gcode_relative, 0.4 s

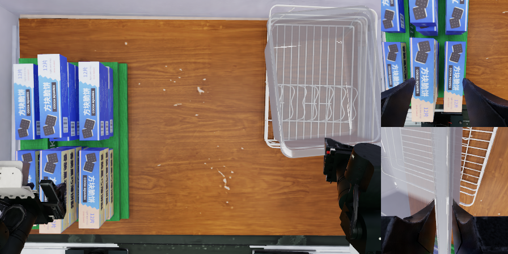R 405 -324 280, 47 -35 -81, -88 -12 -46, 16. L 312 314 337, 62 1 -78, 2 -100 0, 67. Camera 452 8 971, -2 0 -100, 2 -100 0

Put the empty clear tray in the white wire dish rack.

T1 G91 G1 X-2.1 Y-9.6 Z-1.4 A-0.2 B1.0 C-2.8 S0.0
T2 G91 G1 X0.0 Y0.0 Z0.0 A0.0 B0.0 C0.0 S67.2
